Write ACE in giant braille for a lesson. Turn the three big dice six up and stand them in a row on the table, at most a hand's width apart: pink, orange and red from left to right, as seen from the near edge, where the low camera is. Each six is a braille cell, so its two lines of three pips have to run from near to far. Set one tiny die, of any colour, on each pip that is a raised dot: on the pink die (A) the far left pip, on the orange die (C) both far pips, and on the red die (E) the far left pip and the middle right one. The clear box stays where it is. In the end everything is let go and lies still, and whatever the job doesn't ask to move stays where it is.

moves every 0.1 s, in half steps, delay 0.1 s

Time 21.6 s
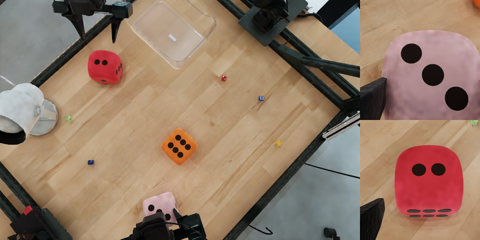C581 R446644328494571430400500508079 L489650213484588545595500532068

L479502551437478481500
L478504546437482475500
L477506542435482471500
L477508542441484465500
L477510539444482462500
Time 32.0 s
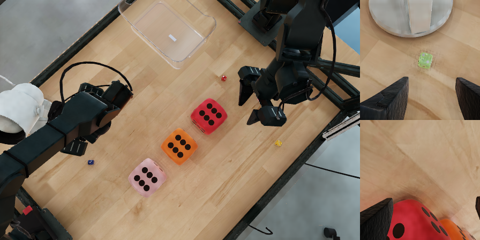C581 R547657279470583452511453412064 L425662277435574517525500597037

R537502475497556450492
R539504477499556453494
R539504477501560455492
R536504477502562456495
R537502475505562459493
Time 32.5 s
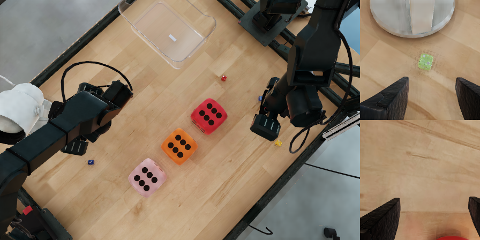C581 R556658273482591462455458421054 L424662277435574517524499597037

R540502475506564461495
R540504475508564465492
R541504474509566466494
R546504472512564469493
R547502471512560472495
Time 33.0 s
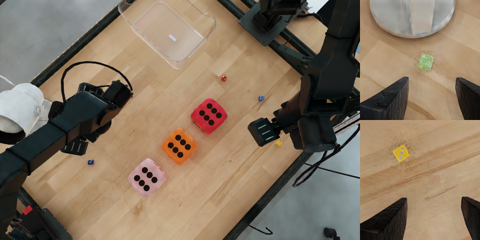C581 R567659266495597476408486464041 L424662277435574517524499597037

R539502477509546480495
R530502482506534486500
R516502490504516493500
R504500496
hold
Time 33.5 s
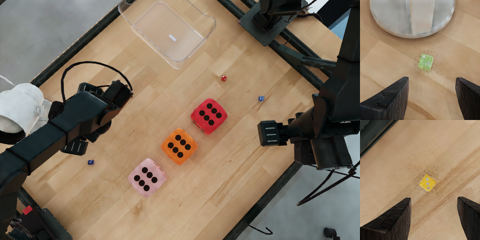C581 R575659262501598483400500494036 L424662277435574517524499597037

hold
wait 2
R487500521501508501500
R468502542503520500500
R446504571503538503500
R435502588503552506500
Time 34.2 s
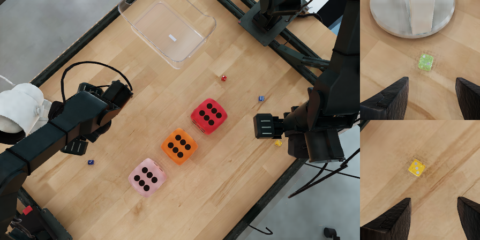C581 R571659268499599484400500502036 L424662277435574517524499597037

R432504596500562506500
R432504596497566506500
R432502591494568506500
R435502588493568507500
R439502584490566507500
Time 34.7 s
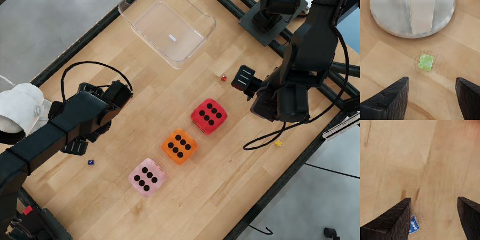C581 R554659290486598486416496554036 L424662277435574517524499597037

R441502582487564507500
R449502574489556505500
R455502563489550505500
R470500543490536504500
R475500532493526504500
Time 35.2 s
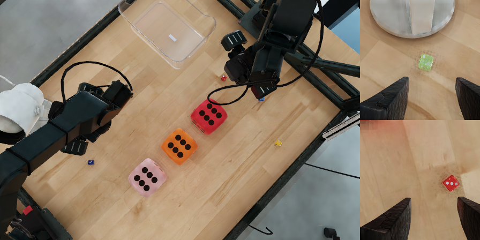C581 R541660308474596487452499588036 L424662277435574517524499597037

R490500515497512503500
R496500504
hold
hold
hold
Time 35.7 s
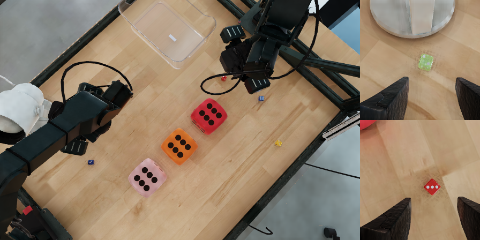C581 R539660311471595487459500591036 L424662277435574517524499597037

hold
R497510500500522492500
R494522497502544484500
R492526494499566484500
R493528496499574484500
R494526497499566487500
R496526499500556489500
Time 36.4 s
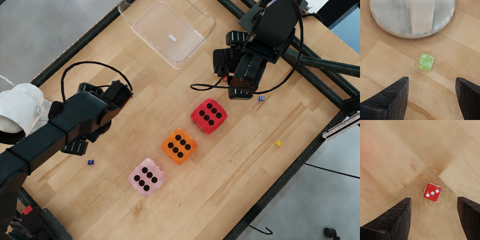C581 R537665310479598499504502600036 L424662277435574517524499597037

R496524499500530494500
R494524500500510497500
R497518500500500500471
R497514500500500500471
R500506500500500500483
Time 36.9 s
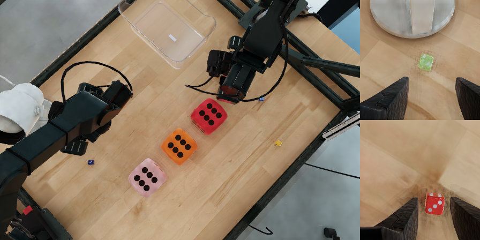C581 R536670310483598503523501597019 L424662277435574517524499597037

R501502501501500499495
R501502501501500499495
R501502501500500500495
R500504503
hold
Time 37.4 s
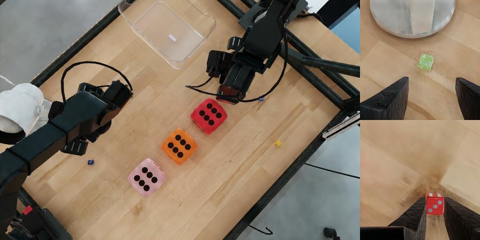C581 R536671310482598503523501597013 L424662277435574517524499597037

hold
R500472497497494500490
R496444493494486503490
R481418469490464507490
R470410451489444508490
